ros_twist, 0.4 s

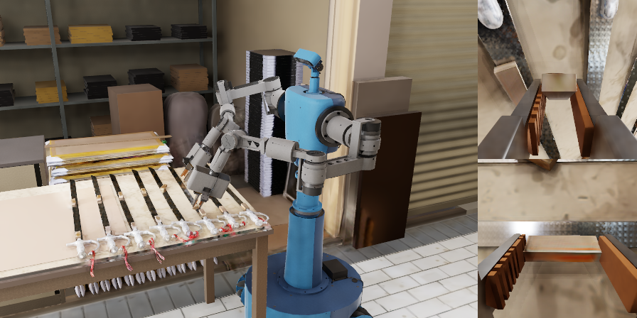R 521 -183 32, 61 0 -80, 0 -100 0, 45. L 558 160 57, 35 -27 -90, 91 -14 40, 16. Camera 950 1673 806, -32 -88 -34, -94 35 0

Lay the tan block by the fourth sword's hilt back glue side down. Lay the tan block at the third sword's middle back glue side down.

right_twist: {linear: {x: 0.015, y: 0.001, z: -0.003}, angular: {x: 0.00, y: -0.12, z: 0.00}}
right_gripper: {position: 0.040}
left_twist: {linear: {x: 0.052, y: 0.004, z: -0.015}, angular: {x: -0.31, y: 0.08, z: 0.07}}
left_gripper: {position: 0.012}
